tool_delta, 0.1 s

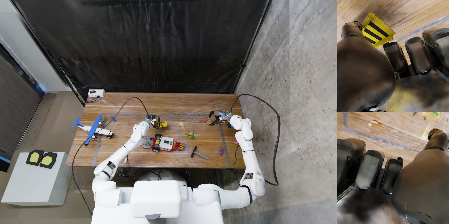R 338 1125 665, -34 94 -5, -15 -10 -98, 66, tips -35 -124 241, -33 -202 243, -7 -144 142, 13 -146 138, 32 -150 128. L -55 1279 716, 29 96 -1, -10 4 99, 47, tips -37 141 234, -38 201 235, -12 152 144, 5 158 133, 24 162 123. Camera 1373, 2 83 55, 100 -2 0

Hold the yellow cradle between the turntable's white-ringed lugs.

R500500500500500500502t500500500r500500500l500500500 L528492478500499499453m500500500
